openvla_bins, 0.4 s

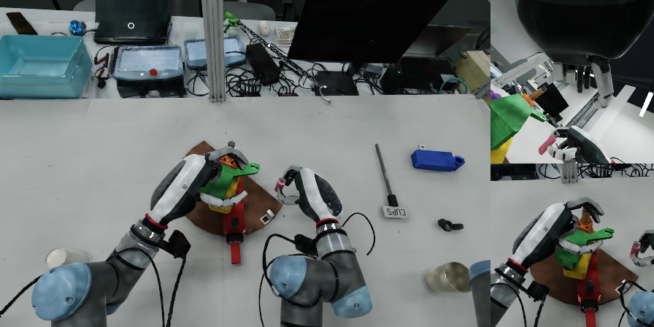R 108 65 799, -82 -10 56, 40 -80 45, 21, tips -29 116 187, -30 153 188, -52 159 185, -19 106 114, -62 116 85. L -12 32 595, 98 2 -20, -4 99 -11, 56, tips -66 -94 181, -64 -169 184, -84 -159 173, -37 -102 119, -79 -117 77. Camera 844, 5 -50 -86

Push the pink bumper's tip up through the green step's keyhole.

118 126 134 128 128 128 0 128 128 128 128 128 128 128 128 128 128 128 128 128 128 128 128 128 128 128 128 128 147 128 128 128 128 128 128 128 128 128 128 128 128 128 128 128
